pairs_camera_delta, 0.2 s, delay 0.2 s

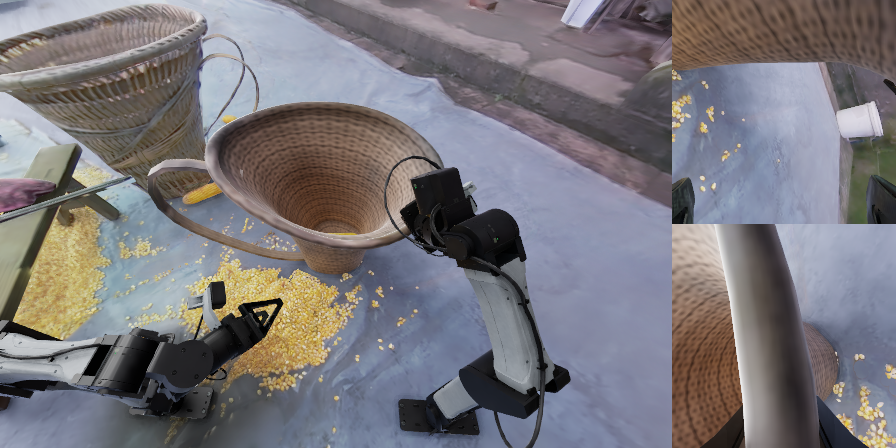R 177 -14 615, 2 -16 99, 57 81 12, 24. L -133 170 546, 61 -35 71, 51 -50 -70, 80. Camera 900, 2 -63 -77

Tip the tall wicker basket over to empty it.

R: position x=+36 y=+9 z=+3 rotation rx=+0.6 ry=+0.7 rz=+6.1 grip=-24 | L: position x=+0 y=+0 z=+0 grip=+1
